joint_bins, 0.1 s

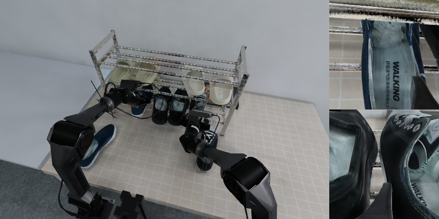R joints 46 121 -77 82 -45 -60, 472 -23 129, 93 -4 -37, -2 -100 6, 77. L joints -4 99 -75 -9 30 1, 475 261 158, 63 -10 -77, -1 -99 12, 24. Camera -96 -20 789, 65 18 -74, 27 -96 0

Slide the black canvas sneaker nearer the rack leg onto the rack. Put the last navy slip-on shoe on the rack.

132 123 134 130 125 128 196 129 119 133 128 133 129 64
